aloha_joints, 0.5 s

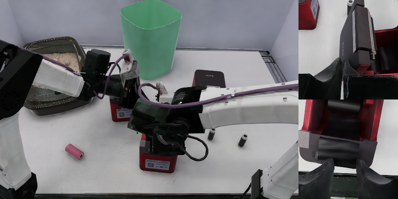R joints 73 84 59 -53 30 68, 138 -55 113, 54 3 -84, 3 -100 -2, 33. L joints -28 103 52 22 66 26, 288 -14 129, -11 -97 -20, -99 11 2, 0. Camera -243 3 699, 69 -2 -72, -1 -100 2
[-0.497, 1.806, 0.909, 0.390, 1.155, 0.451, 0.00, 1.277, 1.459, 1.038, -0.922, 0.528, 1.180, 0.36]

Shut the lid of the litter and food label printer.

[-0.600, 1.627, 0.619, 0.610, 1.071, 0.342, 0.00, 1.266, 1.491, 0.991, -0.945, 0.536, 1.182, 0.35]
